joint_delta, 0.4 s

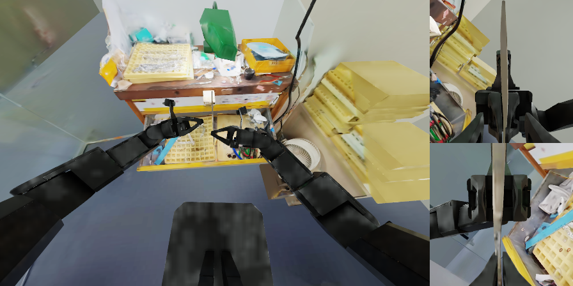R joints -17 20 36 -93 -83 28 40, 478 29 209, 14 99 -1, 70 -11 -70, 4. L joints 29 -37 -53 76 107 -57 -28, 511 84 234, 11 -96 24, -71 10 70, 34. Torso joints 109. Base. Camera 219 21 567, 52 1 -85, 2 -100 0

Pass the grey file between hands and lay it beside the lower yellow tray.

R499498500503499500500496 L500503499500500509504502 B500500500
